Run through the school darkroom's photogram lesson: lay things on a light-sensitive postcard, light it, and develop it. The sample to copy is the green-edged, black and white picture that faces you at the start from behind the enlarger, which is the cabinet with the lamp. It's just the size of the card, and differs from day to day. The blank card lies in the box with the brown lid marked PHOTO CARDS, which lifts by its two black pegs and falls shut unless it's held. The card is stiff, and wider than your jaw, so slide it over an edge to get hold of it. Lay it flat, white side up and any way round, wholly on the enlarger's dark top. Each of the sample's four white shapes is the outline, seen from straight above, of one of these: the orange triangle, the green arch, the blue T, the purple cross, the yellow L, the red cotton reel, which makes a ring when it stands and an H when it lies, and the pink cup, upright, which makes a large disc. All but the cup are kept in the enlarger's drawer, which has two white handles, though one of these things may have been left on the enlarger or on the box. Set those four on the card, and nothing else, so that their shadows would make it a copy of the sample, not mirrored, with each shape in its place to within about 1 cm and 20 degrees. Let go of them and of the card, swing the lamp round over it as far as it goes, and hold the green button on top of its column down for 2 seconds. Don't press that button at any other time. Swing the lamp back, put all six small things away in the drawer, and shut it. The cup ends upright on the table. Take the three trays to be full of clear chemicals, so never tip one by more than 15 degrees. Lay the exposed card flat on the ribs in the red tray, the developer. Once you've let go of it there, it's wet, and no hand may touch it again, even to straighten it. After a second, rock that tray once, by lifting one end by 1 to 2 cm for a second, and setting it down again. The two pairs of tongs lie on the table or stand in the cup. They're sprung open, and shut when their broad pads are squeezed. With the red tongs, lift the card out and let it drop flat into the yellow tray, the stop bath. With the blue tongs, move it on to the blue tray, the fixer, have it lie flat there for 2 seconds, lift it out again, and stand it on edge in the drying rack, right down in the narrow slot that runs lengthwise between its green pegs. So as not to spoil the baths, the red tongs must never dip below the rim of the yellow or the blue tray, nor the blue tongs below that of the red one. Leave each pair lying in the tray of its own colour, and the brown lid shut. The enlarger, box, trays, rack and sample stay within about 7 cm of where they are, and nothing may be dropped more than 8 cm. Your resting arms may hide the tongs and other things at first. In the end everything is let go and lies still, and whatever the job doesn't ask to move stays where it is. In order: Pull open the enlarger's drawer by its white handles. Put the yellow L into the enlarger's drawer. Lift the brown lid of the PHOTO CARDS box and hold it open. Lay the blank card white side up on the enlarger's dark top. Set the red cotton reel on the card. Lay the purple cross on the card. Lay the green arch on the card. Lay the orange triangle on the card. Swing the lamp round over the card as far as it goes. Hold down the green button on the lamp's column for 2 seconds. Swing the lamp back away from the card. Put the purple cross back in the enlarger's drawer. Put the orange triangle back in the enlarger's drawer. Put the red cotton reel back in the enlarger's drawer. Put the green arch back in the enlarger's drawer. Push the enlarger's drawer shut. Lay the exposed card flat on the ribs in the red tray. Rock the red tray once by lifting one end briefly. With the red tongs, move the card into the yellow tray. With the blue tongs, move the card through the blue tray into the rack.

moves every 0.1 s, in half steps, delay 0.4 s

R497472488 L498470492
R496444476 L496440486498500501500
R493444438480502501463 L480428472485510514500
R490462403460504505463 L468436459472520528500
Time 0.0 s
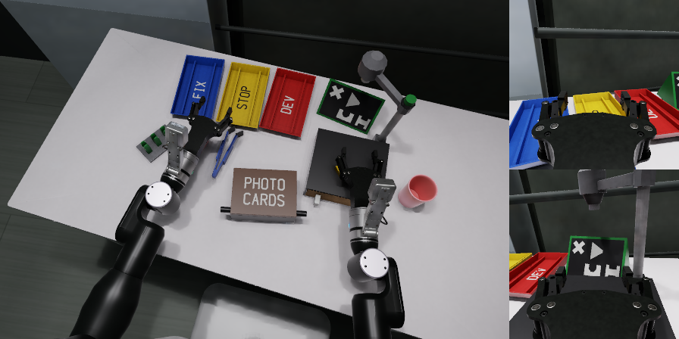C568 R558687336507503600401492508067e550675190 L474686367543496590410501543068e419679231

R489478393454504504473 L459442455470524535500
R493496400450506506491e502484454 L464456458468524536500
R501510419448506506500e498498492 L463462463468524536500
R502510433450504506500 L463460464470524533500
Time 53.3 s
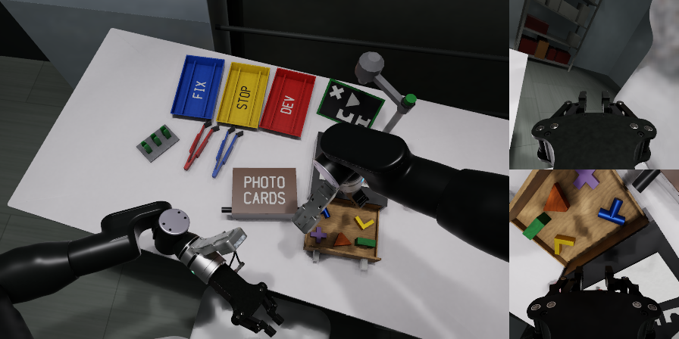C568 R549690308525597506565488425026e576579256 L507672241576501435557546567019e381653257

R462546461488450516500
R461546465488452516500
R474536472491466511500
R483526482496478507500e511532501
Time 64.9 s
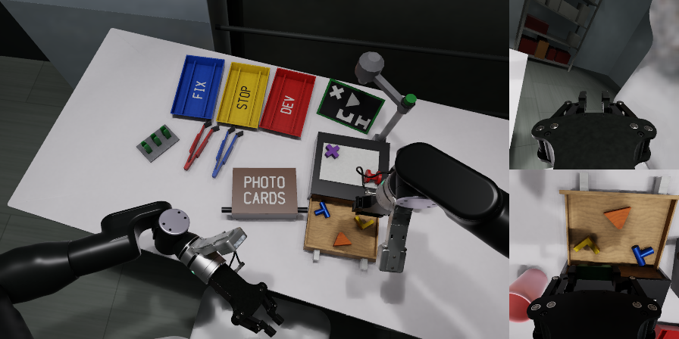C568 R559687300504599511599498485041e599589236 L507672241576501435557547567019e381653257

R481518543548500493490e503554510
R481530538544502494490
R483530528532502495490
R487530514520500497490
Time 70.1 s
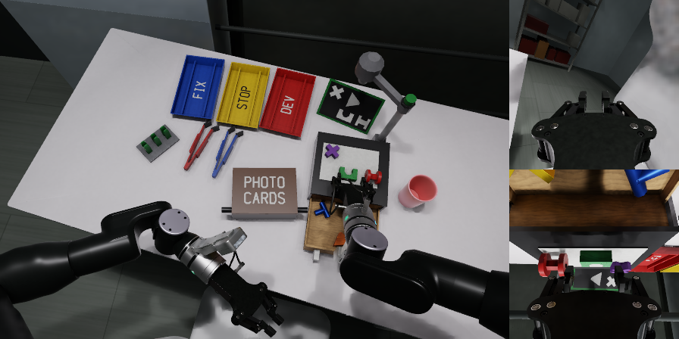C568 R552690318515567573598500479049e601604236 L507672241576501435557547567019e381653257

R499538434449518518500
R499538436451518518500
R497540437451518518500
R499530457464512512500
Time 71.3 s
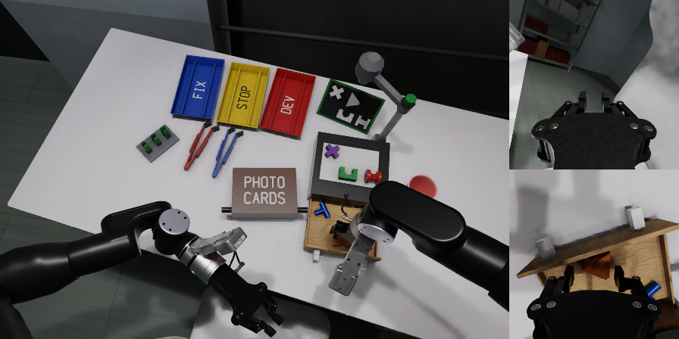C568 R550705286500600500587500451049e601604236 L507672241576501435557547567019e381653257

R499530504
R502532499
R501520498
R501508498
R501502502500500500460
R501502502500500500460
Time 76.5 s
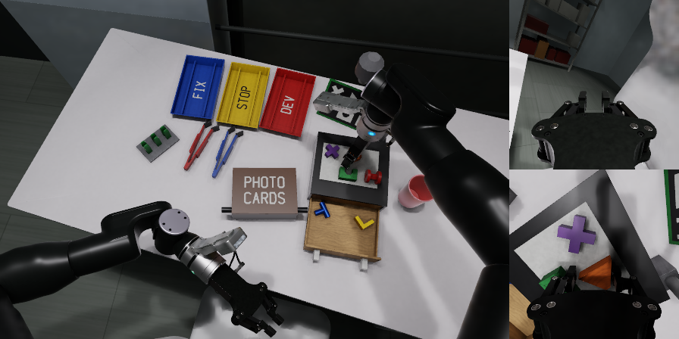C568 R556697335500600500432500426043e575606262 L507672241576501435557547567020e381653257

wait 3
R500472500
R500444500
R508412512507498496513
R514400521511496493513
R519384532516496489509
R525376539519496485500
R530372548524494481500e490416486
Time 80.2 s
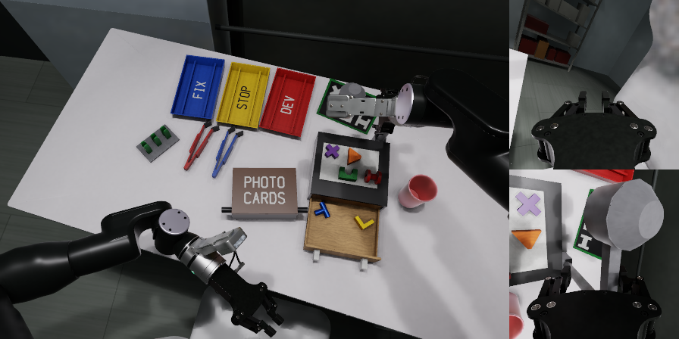C568 R565666348503586550495550414056e593587245 L507672241576501435557547567020e381653257

R514502492499488498500
R509502495
R506502498
R506502498
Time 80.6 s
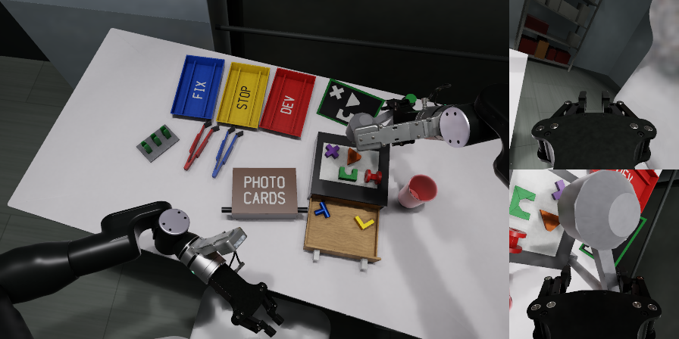C568 R569665342487586549521550416056e599587236 L507672241576501435557547567020e381653257

R496502509498504501500
R485502521498508501500
R486482502
R495458481
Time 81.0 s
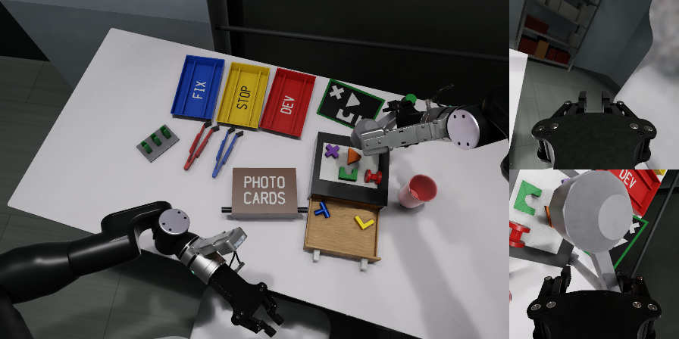C568 R570665342486586548525550417056e599587235 L507672241576501435557547567020e381653257

R509440471
R510434468
R516440506
R521446546e486500525
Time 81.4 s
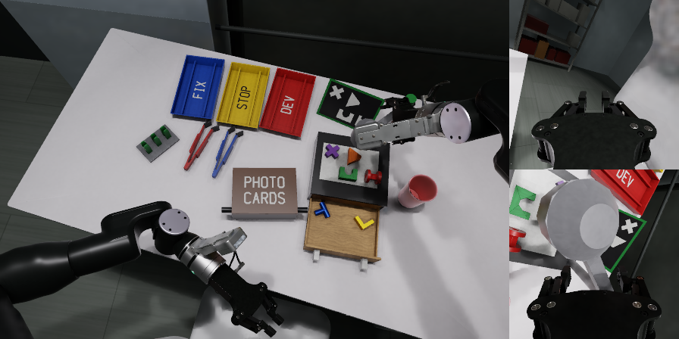C568 R568664342487587548522549416056e598586236 L507672241576501435557547567020e381653257

R525456576e470506556
R524468589
R518478572
R512484553
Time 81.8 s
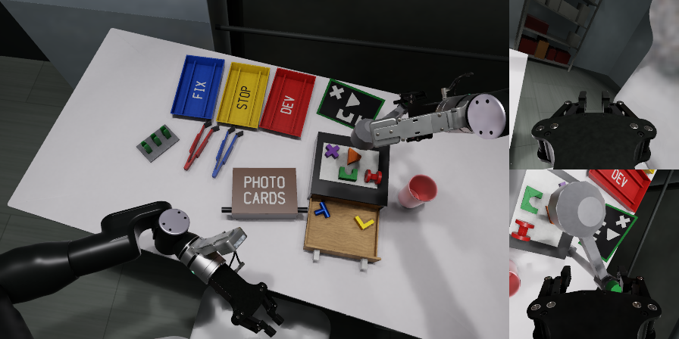C568 R571652341487587548522550416056e599583233 L507672241576501435557547567020e381653257

R505494526
R500500508
R496502499
R496500499
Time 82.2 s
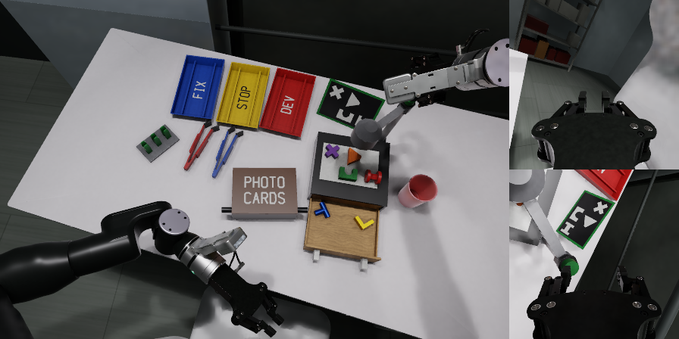C568 R576645355487587548522550416056e593584243 L507672241576501435557547567020e381653257

R496500499
hold
hold
hold
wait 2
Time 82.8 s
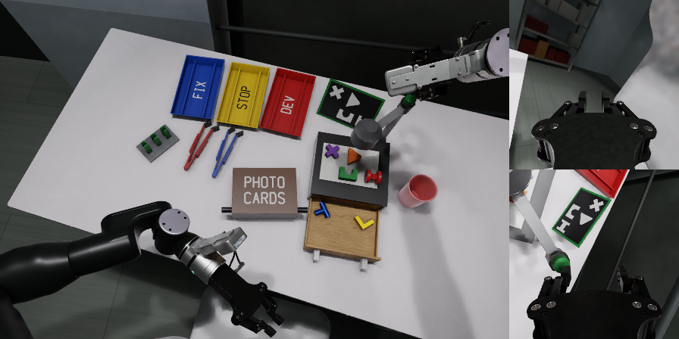C568 R577645357487587548521550416056e591584245 L507672241576501435557547567020e381653257

R488512470500502500500
R475524438500504500500
R468534407499506498500
R465538396502508499500
R472550441
R486560494
R494568524
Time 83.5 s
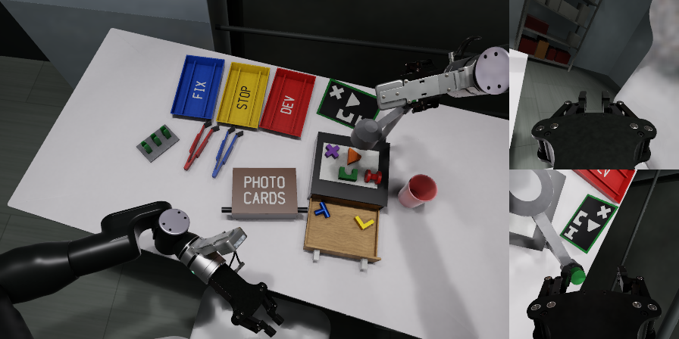C568 R573648350489587548519550415056e595584240 L507672241576501435557547567020e381653257

R494572533
R507548509498498499500e498530515
R519526485498494499500e513522488
R522508482500486500500
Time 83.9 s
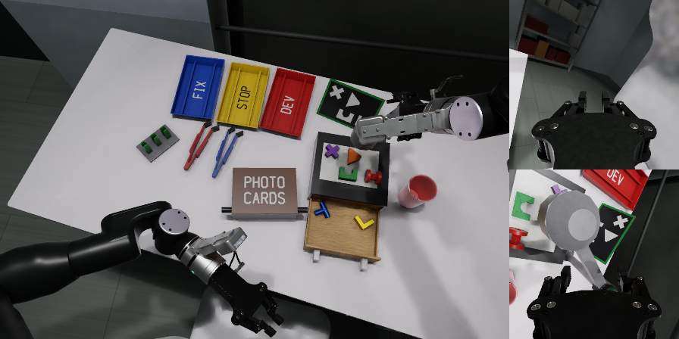C568 R568658342490586550517551416056e600586234 L507672241576501435557547567020e381653257

R521504484500480500500
R516502491500488500500
R514502498
R508504500
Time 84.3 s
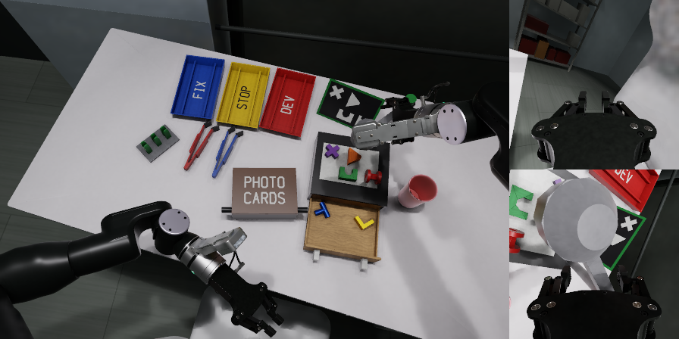C568 R568665343488587549521550416056e599590236 L507672241576501435557547567020e381653257

R508504500
R506504500
R506504498
R506504498
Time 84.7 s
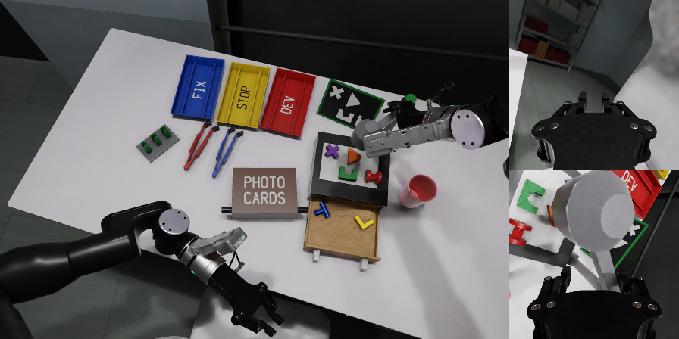C568 R570665341484587547528550418056e600590234 L507672241576501435557547567020e381653257

R506504498
R504504499
R506504498
R506504498
R504504499
R504504499
R506504498
R506504498
R505504496
R507504496
R509504493
R509506493
R509506493
R507504496
R505504496
R505504496
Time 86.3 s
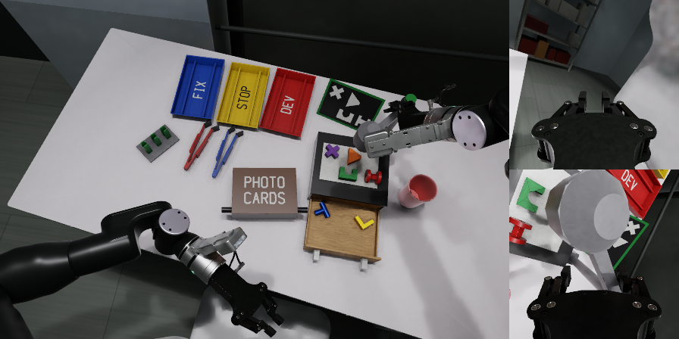C568 R570665341484586548528550418056e601590234 L507672241576501435557547567020e381653257

R505504496
R505504496
R505504496
R505504496
R505504496
R505504496
R503502497
R503502497
R504504499
R504504499
R504502499
R504502499
R503504497
R503504497
R505502496
R507502496
R497502505498506501500
R487502514498510501500
R482502519499510498500
R475498521500506500500
R480474503
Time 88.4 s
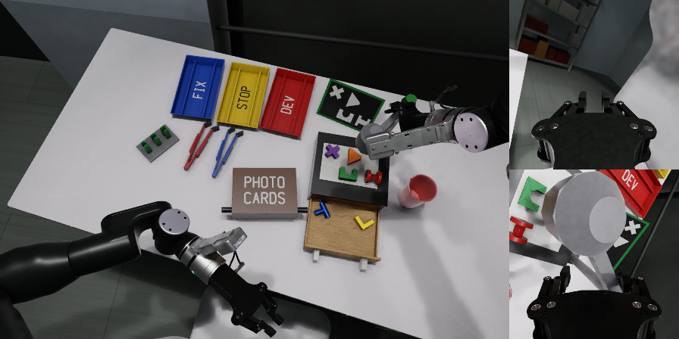C568 R571665341484586548527551418057e601590234 L507672241576501435557547567020e381653257

R492450486
R502432477
R503428474
R509434512
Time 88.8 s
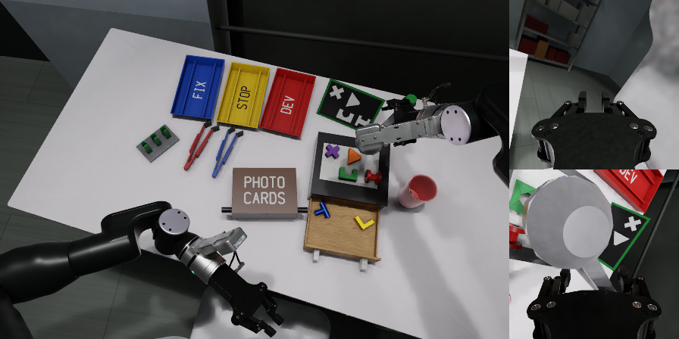C568 R569666343488587547522549415057e599590236 L507672241576501435557547567020e381653257

R514440550
R518450582
R518456595e456508572
R513468579e459514563
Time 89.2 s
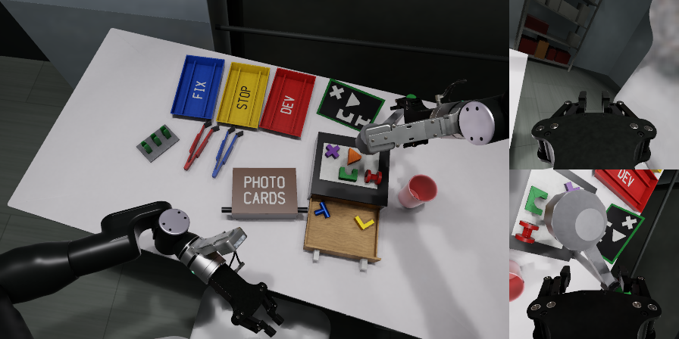C568 R571656338488588547522548415057e601587232 L507672241576501435557547567020e381653257

R505480557
R498490530
R492494515
R489496505
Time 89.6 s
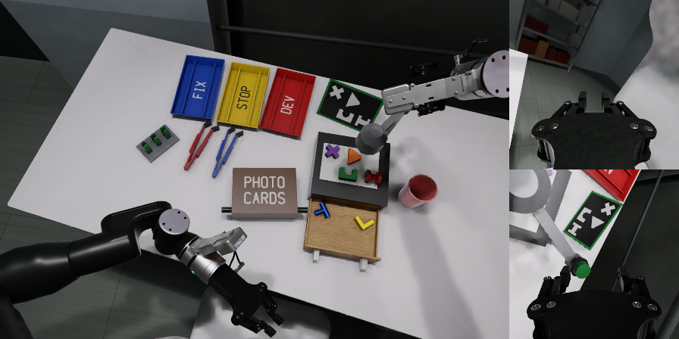C568 R576647352488587548522549416057e595586241 L507672241576501435557547567020e381653257

R489494505
R489494505
R489494505
R488494503
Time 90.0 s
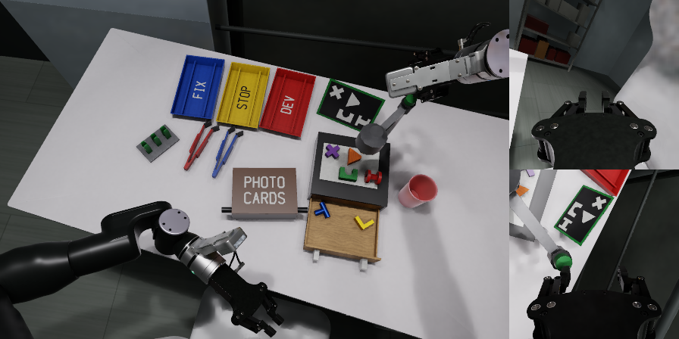C568 R578646357489587548522549416057e592587246 L507672241576501435557547567020e381653257

R488494503
R490496503
R493496504
R493496504
R493496504
R492496502
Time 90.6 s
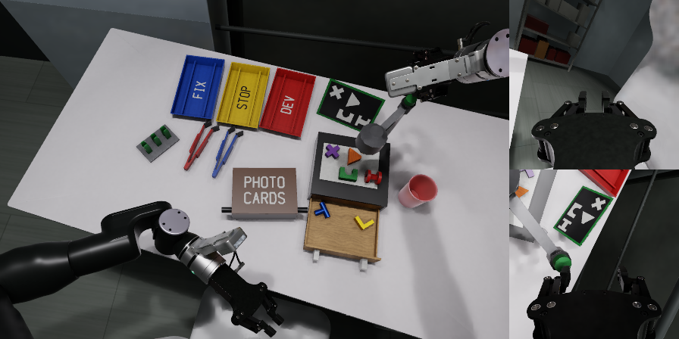C568 R577646357488587548522549416057e592587246 L507672241576501435557547567020e381653257

R492496502
R494498502
R494498502
R494498502
R497498503
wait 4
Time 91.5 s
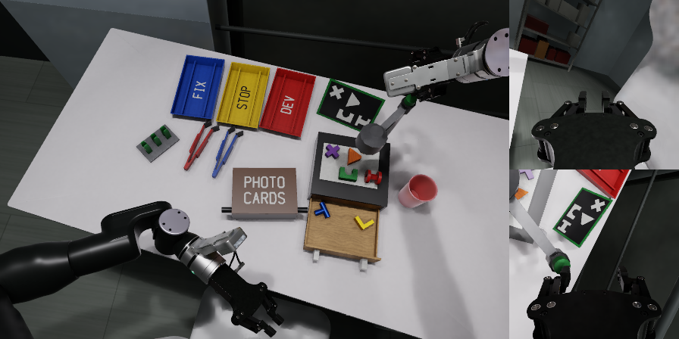C568 R576646357488587548522549416057e591587246 L507672241576501435557547567020e381653257

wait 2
R501514498
R503528497
R505538495
R507538494
R505524495
R505512496
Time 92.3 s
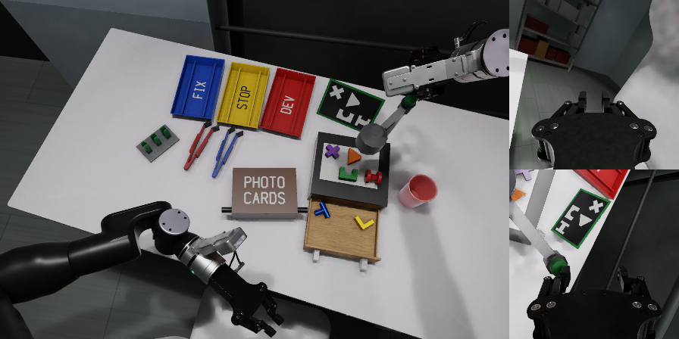C568 R576646358487587548522550416057e591588246 L507672241576501435557547567020e381653257

R505506496
R505506496
R505506496
R503506497
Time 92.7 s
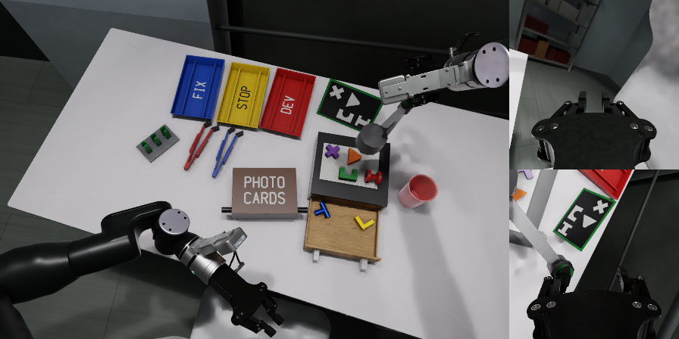C568 R576651358487586549522550416057e592589246 L507672241576501435557547567020e381653257

R503506497
R503506497
R503506497
R503506497
R503506497
R503506497
R503504497
R503504497
R503504497
R503504497
R503504497
R503504497
R503504497
R503504497
R503488497
R503472497
R502462499
R499458504
R495470505
R493480506
R493488504
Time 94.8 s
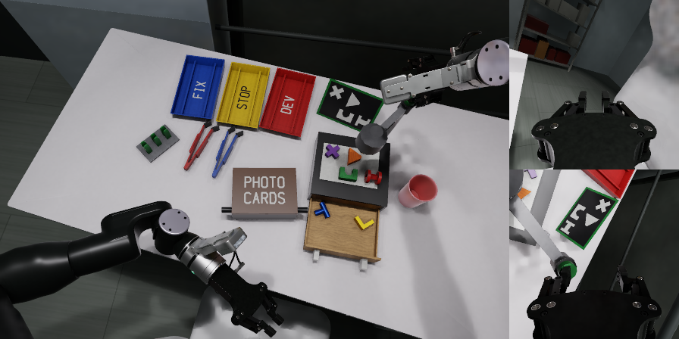C568 R577650357488587547522549415056e592589246 L507672241576501435557547567020e381653257

R493488504
R493488504
R493488504
R493488504
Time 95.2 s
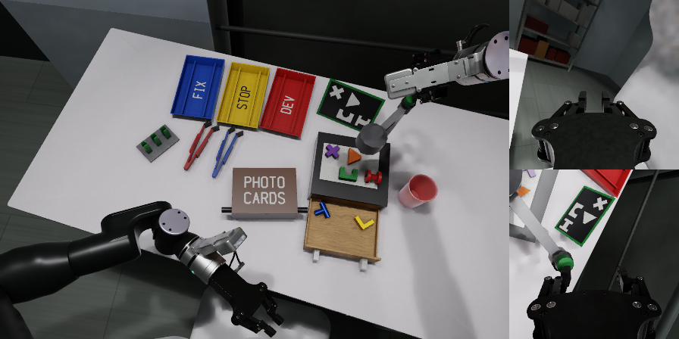C568 R577647357488587547522549415056e592587246 L507672241576501435557547567020e381653257

R497490503
R498494501
hold
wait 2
R489510468
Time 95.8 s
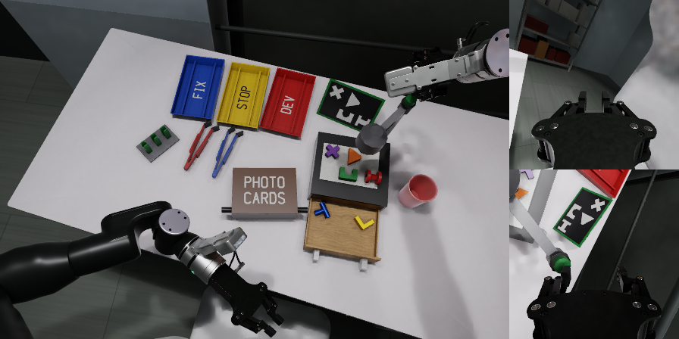C568 R577645357488587548522549416056e592587245 L507672241576501435557547567020e381653257

R479522437
R475532407
R470536392
R476548436
R485558490
R491568521
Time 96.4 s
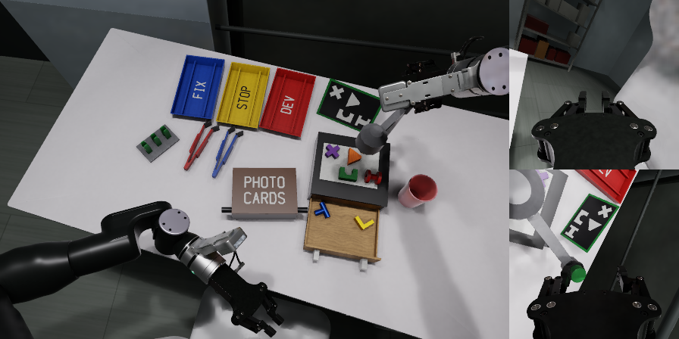C568 R573648349488587548522550416056e596587240 L507672241576501435557547567020e381653257

R491572529e489536536
R483550542500510500500e479532545
R470530550501516502500
R471510560500528500500
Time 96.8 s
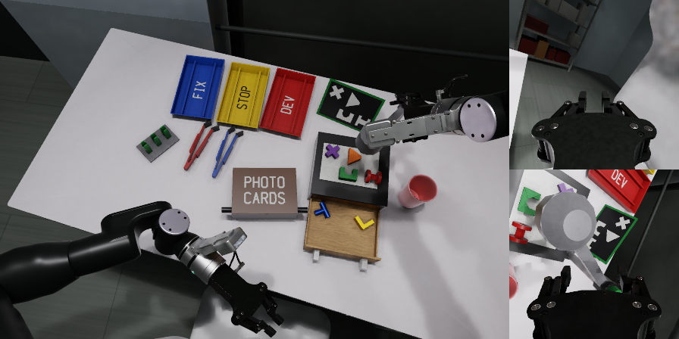C568 R569657340487586549522550416056e601589233 L507672241576501435557547567020e381653257

R484504564500542500500
R501500564500550500500
R519500563500556500500
R535500553500560500500
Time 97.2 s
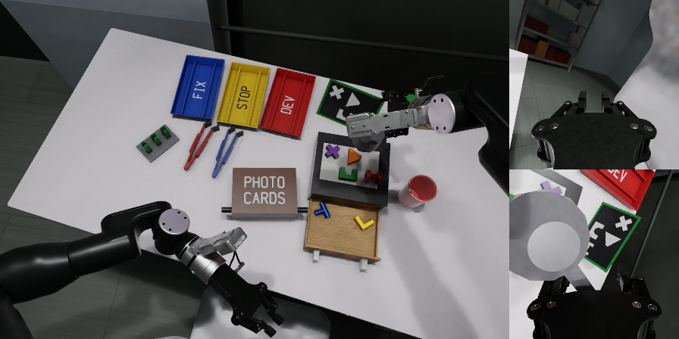C568 R566665349492587549514550414056e596594242 L507672241576501435557547567020e381653257

R545500542502562499500
R547500527502556499500
R544500515499548498500
R535500507500536500500
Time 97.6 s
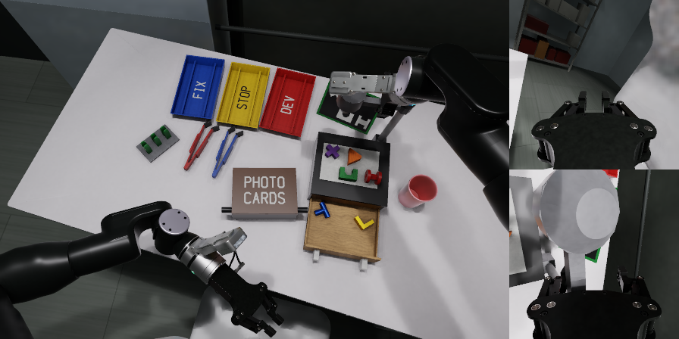C568 R568666361511587548481549415056e586595254 L507672241576501435557547567020e381653257

R533498506501528498500
R528496505503516497500
R522496504503508497500
R503496497503500497500
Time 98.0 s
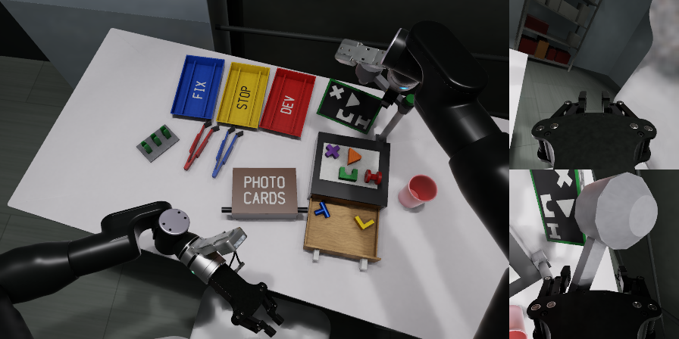C568 R576666365527588540451548427057e577598261 L507672241576501435557547567020e381653257

R489496491503494495500
R479496485501490498500
R472496487500490500500
R484476486
